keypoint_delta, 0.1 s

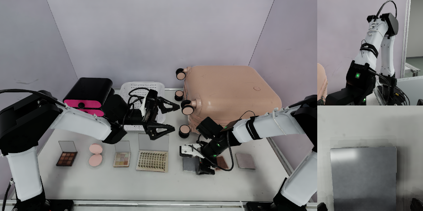R 171 660 362, -33 94 4, 9 -1 100, 87. L 48 370 359, 94 -24 -24, -25 0 -97, 91. Camera 682, 0 67 75, 100 0 0

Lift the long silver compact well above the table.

R504513496502498491500502500 L500500500499501496501500504
